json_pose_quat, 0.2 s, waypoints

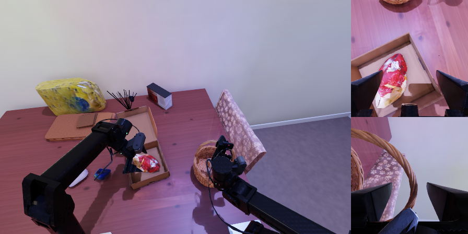R 315 -228 234, 96 -25 -12, 10 -8 99, 60. L 305 110 146, -5 -46 -89, -98 18 -4, 87. Camera -68 -28 801, 69 -3 -72, -7 -100 -3
{"right": {"position": [0.315, -0.228, 0.234], "rotation": [0.514, 0.604, 0.442, 0.419], "gripper": 0.060}, "left": {"position": [0.305, 0.110, 0.146], "rotation": [0.170, 0.618, -0.749, 0.166], "gripper": 0.087}}

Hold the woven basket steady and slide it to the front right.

{"right": {"position": [0.316, -0.227, 0.237], "rotation": [0.514, 0.601, 0.443, 0.423]}, "left": {"position": [0.289, 0.114, 0.154], "rotation": [0.219, 0.640, -0.702, 0.223], "gripper": 0.088}}
